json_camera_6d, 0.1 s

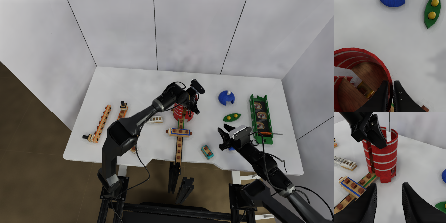R 235 73 842, -46 -53 71, 87 -43 25, 27. L 125 -33 959, 41 18 89, 56 73 -40, 5. Camera 993, 1 -49 -87
{"right": {"position": [0.235, 0.073, 0.842], "rotation": [-0.173, -0.735, -0.656, 0.869, -0.428, 0.250], "gripper": 0.027}, "left": {"position": [0.125, -0.033, 0.959], "rotation": [0.722, -0.662, -0.202, 0.557, 0.729, -0.399], "gripper": 0.005}}

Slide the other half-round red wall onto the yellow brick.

{"right": {"position": [0.235, 0.073, 0.842], "rotation": [-0.173, -0.735, -0.656, 0.869, -0.428, 0.250], "gripper": 0.028}, "left": {"position": [0.115, -0.035, 0.962], "rotation": [0.712, -0.673, -0.200, 0.564, 0.718, -0.408], "gripper": 0.000}}
